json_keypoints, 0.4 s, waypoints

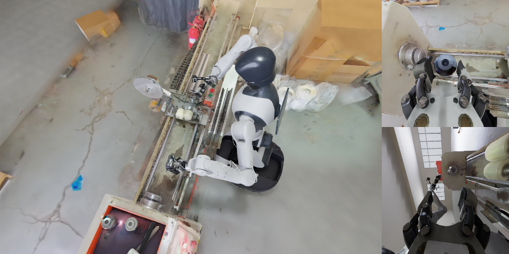R 418 23 440, 26 96 -9, -3 -9 -100, 65. L 323 620 483, 78 24 -58, 25 -97 -7, 54. Camera 78 818 1655, 19 -39 -90, -90 -44 0
{"right": {"points": [387.0, -92.8, 450.7, 419.5, 26.3, 482.0, 417.1, 18.8, 397.1]}, "left": {"points": [229.6, 590.7, 552.6, 332.4, 584.0, 480.8, 313.9, 655.6, 485.9]}}

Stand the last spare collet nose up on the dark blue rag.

{"right": {"points": [386.4, -92.6, 449.9, 418.8, 26.7, 481.1, 416.3, 18.9, 395.8]}, "left": {"points": [243.1, 677.8, 598.7, 321.5, 737.9, 528.6, 300.2, 762.5, 533.7]}}
